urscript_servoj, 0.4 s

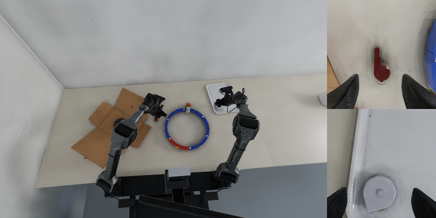R joints -21 124 -86 25 38 -47, 481 -423 69, 42 8 -91, 17 -99 -1, 77. L joints -33 133 -109 0 65 0, 418 44 68, 9 -6 -99, -53 -85 0, 51. Camera -99 27 1070, 49 -3 -87, -7 -100 0
servoj([-0.3586, 2.1585, -1.5066, 0.4364, 0.6612, -0.8214]) # right
rq_move(58) # right
servoj([-0.5682, 2.3168, -1.9062, 0.0084, 1.1325, 0.0074]) # left
rq_move(125) # left

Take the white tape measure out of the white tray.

servoj([-0.3628, 2.1841, -1.4995, 0.4578, 0.6328, -0.8510]) # right
rq_move(91) # right
servoj([-0.5736, 2.3267, -1.8761, 0.0123, 1.1022, -0.0063]) # left
rq_move(128) # left
